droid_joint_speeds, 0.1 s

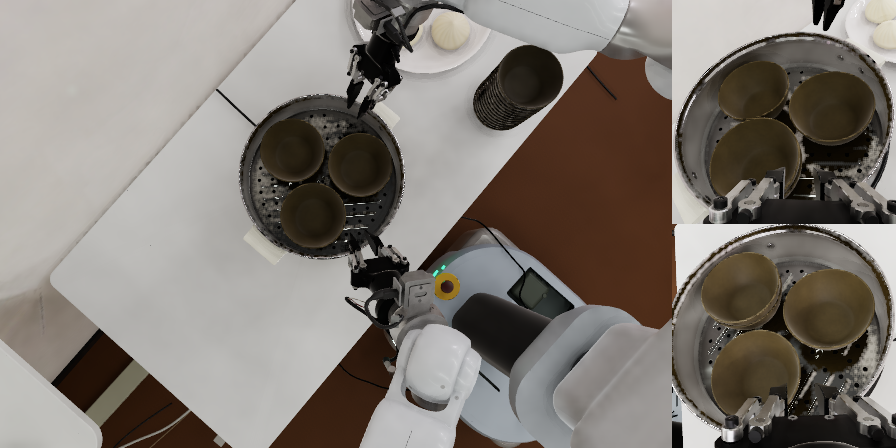R joints 21 67 -51 44 27 -33 -81, 628 -52 272, -10 52 -84, 96 -16 -22, 27. L joints -35 -34 79 -129 -105 35 -44, 475 103 282, 59 -24 -77, -60 -77 -21, 27. Camera 482 159 1201, 4 -5 -100, -73 -68 0

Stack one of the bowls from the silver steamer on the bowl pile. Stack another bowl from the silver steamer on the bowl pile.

[-0.11, 0.06, 0.01, -0.01, 0.03, 0.01, 0.15, 0.69, 0.11, -0.14, 0.07, 0.19, 0.16, -0.13, 0.09, 0.69]
